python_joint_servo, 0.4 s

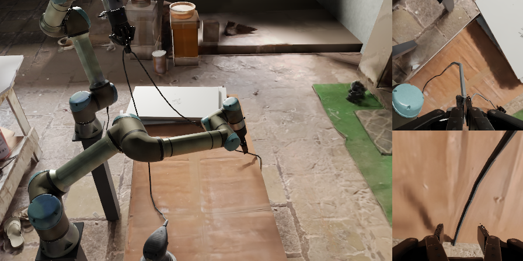R joints 110 -25 36 -118 -95 16, 849 73 57, 30 2 -95, -7 100 0, 51. L joints 40 -111 73 -68 -88 -6, 316 188 578, 20 -18 -96, 68 73 0, 6. Camera 495 -1094 1212, 7 75 -65, 100 -9 0
right.servo_j([1.919, -0.444, 0.622, -2.054, -1.664, 0.281])
right.gripper.move(0.051)
left.servo_j([0.694, -1.936, 1.278, -1.188, -1.544, -0.111])
left.gripper.move(0.006)

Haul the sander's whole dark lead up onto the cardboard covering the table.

right.servo_j([1.919, -0.411, 0.614, -2.084, -1.662, 0.270])
right.gripper.move(0.052)
left.gripper.move(0.000)
